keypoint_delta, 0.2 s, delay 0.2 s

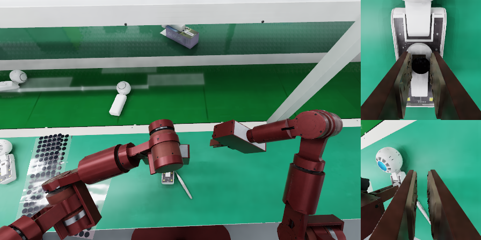R 118 545 222, -53 82 19, 82 56 -13, 7. L -43 628 173, 0 100 -1, 100 0 0, 15. Base. Head 0 60. Camera 675, 0 87 50, 100 0 0

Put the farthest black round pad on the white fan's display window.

R500500500504503499496497501 L500503501494500500504501500 B500500500 E500499
